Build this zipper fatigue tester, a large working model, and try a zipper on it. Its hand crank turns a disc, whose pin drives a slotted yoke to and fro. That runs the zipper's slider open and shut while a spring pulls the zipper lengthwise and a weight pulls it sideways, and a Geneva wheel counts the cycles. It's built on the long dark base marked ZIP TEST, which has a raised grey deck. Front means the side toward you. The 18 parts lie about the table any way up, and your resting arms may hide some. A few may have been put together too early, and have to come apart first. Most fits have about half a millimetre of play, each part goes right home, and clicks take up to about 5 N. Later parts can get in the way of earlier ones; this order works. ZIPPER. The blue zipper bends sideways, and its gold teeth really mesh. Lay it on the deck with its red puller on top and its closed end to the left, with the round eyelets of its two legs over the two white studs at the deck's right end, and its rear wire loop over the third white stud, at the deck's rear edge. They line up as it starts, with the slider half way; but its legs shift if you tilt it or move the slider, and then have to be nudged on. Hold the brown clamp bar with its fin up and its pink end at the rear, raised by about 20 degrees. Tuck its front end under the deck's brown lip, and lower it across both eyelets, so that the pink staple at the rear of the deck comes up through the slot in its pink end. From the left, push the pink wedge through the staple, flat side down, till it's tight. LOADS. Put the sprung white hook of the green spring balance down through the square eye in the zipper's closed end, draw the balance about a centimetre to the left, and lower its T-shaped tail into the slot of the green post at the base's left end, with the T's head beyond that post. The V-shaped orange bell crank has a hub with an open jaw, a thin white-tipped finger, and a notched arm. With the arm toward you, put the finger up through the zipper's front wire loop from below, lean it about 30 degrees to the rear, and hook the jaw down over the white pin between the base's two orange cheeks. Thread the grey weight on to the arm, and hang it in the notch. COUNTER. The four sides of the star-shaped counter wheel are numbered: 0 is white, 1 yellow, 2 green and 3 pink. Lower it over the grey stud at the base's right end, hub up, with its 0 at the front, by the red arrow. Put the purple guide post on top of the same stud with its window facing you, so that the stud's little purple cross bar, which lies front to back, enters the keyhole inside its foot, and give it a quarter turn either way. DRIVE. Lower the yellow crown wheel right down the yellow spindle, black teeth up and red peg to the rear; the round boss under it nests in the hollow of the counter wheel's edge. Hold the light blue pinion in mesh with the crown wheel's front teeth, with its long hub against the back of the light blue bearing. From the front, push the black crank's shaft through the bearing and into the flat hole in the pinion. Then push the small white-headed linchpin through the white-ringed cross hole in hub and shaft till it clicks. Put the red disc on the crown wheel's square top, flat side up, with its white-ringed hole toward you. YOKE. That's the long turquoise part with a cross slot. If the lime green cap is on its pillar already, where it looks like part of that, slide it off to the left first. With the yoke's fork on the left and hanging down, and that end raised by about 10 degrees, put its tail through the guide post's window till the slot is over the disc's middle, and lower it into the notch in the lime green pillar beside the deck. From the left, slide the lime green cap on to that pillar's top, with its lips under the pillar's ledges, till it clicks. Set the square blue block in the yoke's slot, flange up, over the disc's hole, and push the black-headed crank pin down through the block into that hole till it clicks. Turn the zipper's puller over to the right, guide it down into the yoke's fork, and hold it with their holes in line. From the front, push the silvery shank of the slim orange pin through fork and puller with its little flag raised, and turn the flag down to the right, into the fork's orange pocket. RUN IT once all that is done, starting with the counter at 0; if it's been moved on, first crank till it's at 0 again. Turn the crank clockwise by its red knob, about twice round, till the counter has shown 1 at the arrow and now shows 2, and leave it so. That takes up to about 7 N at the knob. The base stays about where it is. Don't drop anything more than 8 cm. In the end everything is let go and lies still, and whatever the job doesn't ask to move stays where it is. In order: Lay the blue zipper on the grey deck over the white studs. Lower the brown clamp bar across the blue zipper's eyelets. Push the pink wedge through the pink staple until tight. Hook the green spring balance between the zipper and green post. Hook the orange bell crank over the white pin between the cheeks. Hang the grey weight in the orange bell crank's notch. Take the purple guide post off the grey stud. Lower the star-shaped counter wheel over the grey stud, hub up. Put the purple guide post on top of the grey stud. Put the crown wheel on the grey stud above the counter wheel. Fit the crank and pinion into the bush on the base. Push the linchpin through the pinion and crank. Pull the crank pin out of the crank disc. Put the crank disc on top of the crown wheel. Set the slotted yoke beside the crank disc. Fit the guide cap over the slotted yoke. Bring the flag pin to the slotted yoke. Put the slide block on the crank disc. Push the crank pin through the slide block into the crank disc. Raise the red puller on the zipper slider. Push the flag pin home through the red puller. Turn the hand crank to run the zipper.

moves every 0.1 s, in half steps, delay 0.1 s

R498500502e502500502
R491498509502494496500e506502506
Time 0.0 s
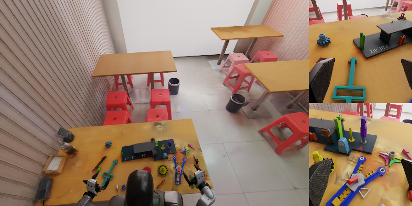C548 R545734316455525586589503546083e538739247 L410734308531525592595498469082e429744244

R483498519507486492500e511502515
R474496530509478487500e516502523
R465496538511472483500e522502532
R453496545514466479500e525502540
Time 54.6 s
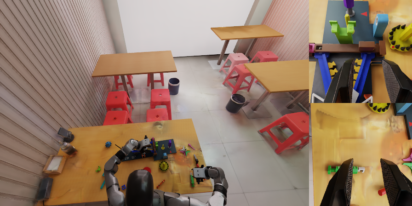C548 R553743310439577519501477597031e562695264 L485746353571570509515497401032e427709310

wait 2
R518500505498518500510
R533500512498536498510
R554510534502560502506
R561522549504572504500
R566532563509582511500
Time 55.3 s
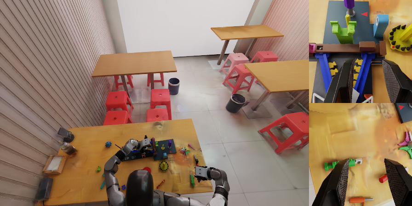C548 R558744313445577533524477594041e562695262 L484746353571570509515497401032e427709310

R565536571513584513500
R560536581517582517500
R558536581517582519500
R554534580516578521500
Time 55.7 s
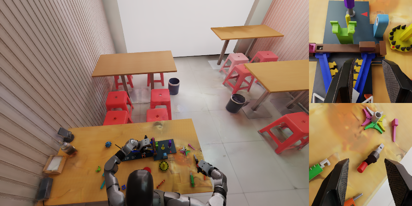C548 R568749328463567564568472568042e562699264 L484746353571570509515497401032e427709310

R549534576516576521500
R541532575514574521500
R537534571512572523500
R527528570510568523500
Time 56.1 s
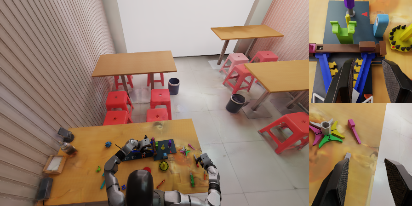C548 R575753344490552585594477525042e562707269 L484746353571570509515497401032e427709310

R523526564508568523500
R514522555505564520500
R500520550503558520500
R489516543499552520500
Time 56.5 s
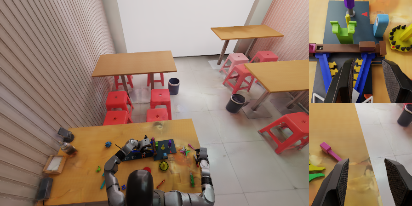C548 R578757357519547586598492483042e560718276 L484746353571570509515497401032e427709310

R483514539497550520500
R474512532491546517500
R466510526489544517500
R454508519485538517500
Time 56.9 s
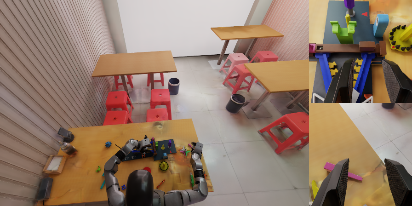C548 R573760365538552576589503454042e555724285 L484746353571570509515497401032e427709310

R447506514483536517500
R441502510481528513500
R439502506481524511500
R452504502485516507500
